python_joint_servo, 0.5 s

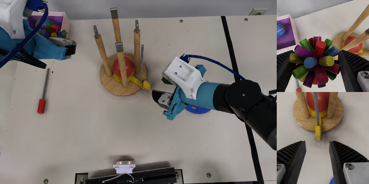R joints 11 82 -41 56 30 -84, 314 -111 99, 42 52 -74, 78 -62 1, 40. L joints -20 84 -79 0 52 2, 385 149 238, 58 -21 -79, -35 -94 0, 67. Camera 118 -34 622, 33 -2 -94, -4 -100 1
right.servo_j([0.196, 1.440, -0.717, 0.983, 0.525, -1.465])
right.gripper.move(0.040)
left.servo_j([-0.353, 1.471, -1.378, -0.007, 0.899, 0.028])
left.gripper.move(0.067)

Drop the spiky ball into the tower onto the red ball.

left.servo_j([-0.507, 1.592, -1.717, -0.042, 1.004, 0.060])
left.gripper.move(0.026)
